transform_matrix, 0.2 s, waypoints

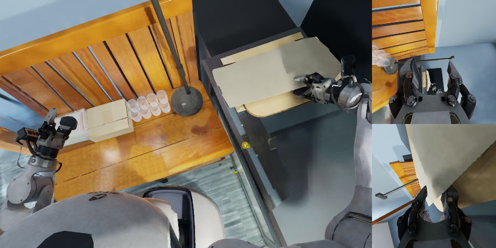R 513 -476 376, 63 52 -58, -45 -36 -82, 34. L 374 292 431, 98 -18 9, -9 2 100, 71. Camera 139 -200 989, 34 13 -93, 6 -99 -12
right matrix: 0.637 -0.449 0.626 0.513 -0.771 -0.363 0.524 -0.476 -0.008 -0.816 -0.577 0.376; gripper: 0.034
left matrix: 0.178 -0.089 0.980 0.374 0.984 0.019 -0.177 0.292 -0.003 0.996 0.091 0.431; gripper: 0.071

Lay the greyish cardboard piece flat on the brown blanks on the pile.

right matrix: 0.642 -0.450 0.621 0.503 -0.767 -0.378 0.519 -0.484 0.001 -0.809 -0.587 0.383; gripper: 0.035
left matrix: 0.178 -0.089 0.980 0.374 0.984 0.017 -0.177 0.292 -0.001 0.996 0.091 0.431
